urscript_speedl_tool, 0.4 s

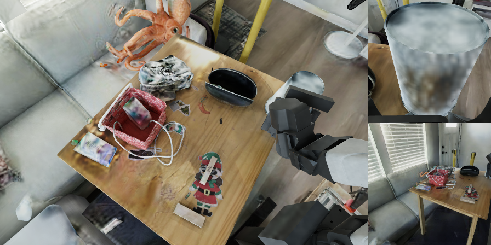R 293 528 266, 39 51 77, 90 -4 -43, 56. Camera 545, 1 89 45, 100 -1 0

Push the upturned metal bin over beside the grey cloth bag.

speedl(in_tool([0.030, 0.031, 0.050, 0.53, 0.00, -0.31]), a=5)
rq_move(61)
